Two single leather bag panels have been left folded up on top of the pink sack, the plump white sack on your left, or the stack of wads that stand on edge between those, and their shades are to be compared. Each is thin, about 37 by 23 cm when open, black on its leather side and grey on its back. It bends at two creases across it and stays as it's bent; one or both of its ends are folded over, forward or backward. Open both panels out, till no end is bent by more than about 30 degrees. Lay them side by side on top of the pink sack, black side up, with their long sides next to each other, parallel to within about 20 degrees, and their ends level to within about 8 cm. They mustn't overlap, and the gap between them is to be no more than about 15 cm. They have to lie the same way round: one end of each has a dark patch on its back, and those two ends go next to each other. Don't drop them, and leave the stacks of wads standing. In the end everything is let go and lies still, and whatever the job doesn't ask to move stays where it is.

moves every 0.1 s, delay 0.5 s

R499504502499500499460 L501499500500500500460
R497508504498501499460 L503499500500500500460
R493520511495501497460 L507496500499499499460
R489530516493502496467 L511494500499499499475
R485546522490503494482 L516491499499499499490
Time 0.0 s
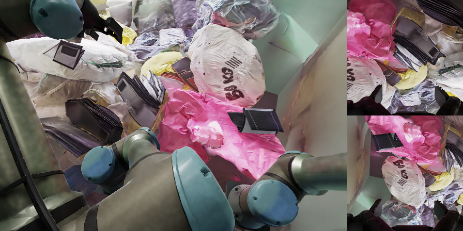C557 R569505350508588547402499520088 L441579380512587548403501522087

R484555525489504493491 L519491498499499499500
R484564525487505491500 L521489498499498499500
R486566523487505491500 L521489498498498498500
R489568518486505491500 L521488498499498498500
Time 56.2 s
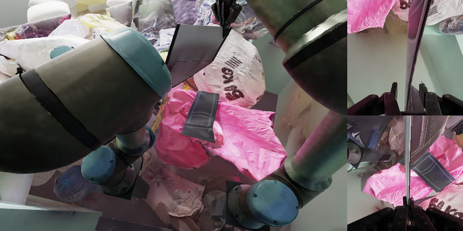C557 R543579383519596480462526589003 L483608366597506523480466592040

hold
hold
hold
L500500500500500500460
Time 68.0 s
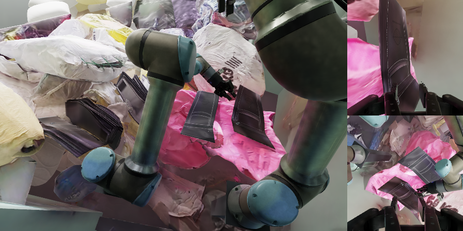C557 R540562387518596480461526589039 L581678393570543444537410477040

L500488500
L500493501
L500497501
L500497501
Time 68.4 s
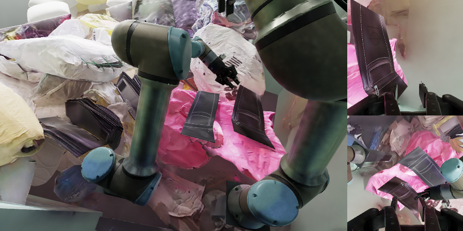C557 R540562387518596480461526589039 L579655395570543444537410477040

L500498500
hold
hold
hold
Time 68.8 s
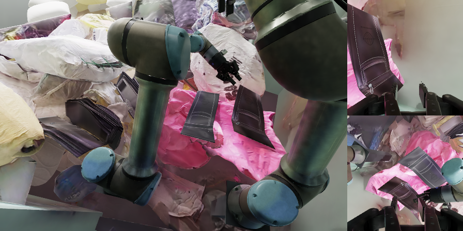C557 R540562387518596480461526589039 L579650395570543444537410477040

hold
hold
hold
hold
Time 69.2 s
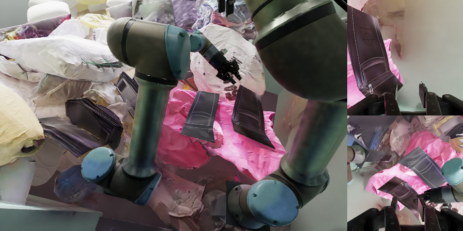C557 R540562387518596480461526589039 L579649395570544444537410476040

hold
hold
hold
hold
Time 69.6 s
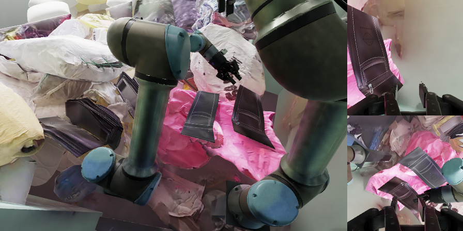C557 R540562387518596480461526589039 L579649395570544444537410476040

hold
hold
hold
hold
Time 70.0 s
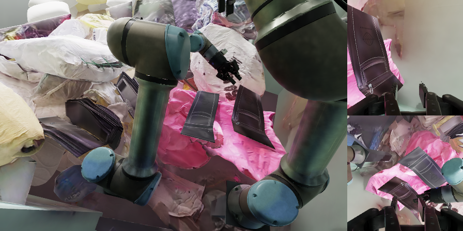C557 R540562387518596480461526589039 L579649395570544444537410476040

done
